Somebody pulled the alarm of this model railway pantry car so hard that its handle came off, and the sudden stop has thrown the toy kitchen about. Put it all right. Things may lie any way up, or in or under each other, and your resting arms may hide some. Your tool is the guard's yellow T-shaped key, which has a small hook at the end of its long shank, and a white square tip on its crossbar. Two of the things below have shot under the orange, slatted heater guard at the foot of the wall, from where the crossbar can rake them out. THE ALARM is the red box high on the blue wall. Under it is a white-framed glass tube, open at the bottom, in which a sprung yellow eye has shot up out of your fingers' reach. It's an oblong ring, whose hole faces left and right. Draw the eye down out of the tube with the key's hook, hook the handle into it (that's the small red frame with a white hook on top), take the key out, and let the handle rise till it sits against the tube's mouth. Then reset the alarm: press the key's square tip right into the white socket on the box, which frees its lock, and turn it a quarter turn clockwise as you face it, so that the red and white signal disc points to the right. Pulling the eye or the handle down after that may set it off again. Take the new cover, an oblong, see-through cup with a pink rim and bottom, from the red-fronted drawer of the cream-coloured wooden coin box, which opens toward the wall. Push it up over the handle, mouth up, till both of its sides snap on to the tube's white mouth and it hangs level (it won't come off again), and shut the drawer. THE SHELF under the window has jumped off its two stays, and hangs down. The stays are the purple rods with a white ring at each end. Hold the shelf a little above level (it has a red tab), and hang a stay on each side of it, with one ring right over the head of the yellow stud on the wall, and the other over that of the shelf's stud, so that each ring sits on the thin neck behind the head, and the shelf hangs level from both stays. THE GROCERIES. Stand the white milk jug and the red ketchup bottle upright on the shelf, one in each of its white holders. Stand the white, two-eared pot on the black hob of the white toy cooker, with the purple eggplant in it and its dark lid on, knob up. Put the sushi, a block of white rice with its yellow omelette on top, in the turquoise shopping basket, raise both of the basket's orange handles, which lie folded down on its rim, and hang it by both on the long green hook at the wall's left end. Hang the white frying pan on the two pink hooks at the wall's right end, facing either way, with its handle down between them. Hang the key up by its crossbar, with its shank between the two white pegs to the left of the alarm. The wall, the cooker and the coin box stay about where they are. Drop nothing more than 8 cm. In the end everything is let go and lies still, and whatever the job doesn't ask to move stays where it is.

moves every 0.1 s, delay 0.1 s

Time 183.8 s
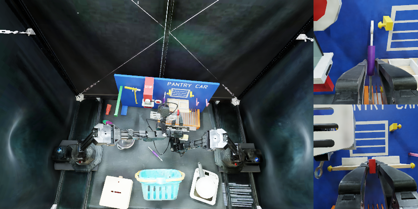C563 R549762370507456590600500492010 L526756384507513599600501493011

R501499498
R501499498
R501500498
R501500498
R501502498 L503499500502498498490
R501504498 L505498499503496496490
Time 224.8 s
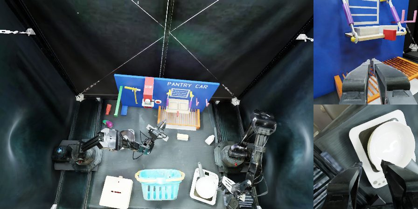C563 R607789257457588481424476561030 L533776363555481581583499444000

R500505501
R500505501
R500505501
R500505501
R500503502
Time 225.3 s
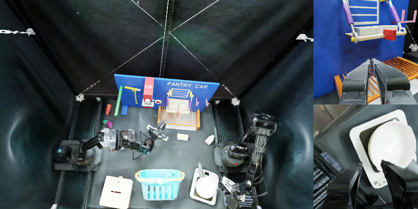C563 R607789257458589482424476561030 L533776363555481581583499444000

R500502501
hold
hold
hold
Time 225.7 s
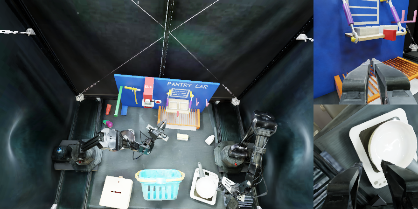C563 R607790257458589482424477561030 L533776363555481581583499444000

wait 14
R496509497498500501500
R494517495
R493522496499500501500
R495517498
